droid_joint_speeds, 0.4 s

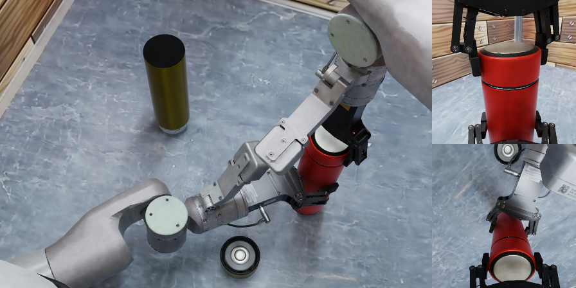R joints 127 18 -145 -80 33 -25 59, 472 -173 219, 1 -1 -100, 51 86 0, 67. L joints -17 6 47 -81 -16 3 -4, 472 -172 120, 64 -76 -8, -77 -64 0, 66. Camera 85 -114 865, 46 13 -88, 28 -96 1

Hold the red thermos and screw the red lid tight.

[-0.11, 0.14, 0.26, -0.03, 0.35, 1.19, 0.24, 0.63, 0.00, 0.00, 0.00, 0.00, 0.00, 0.00, -0.01, 0.66]
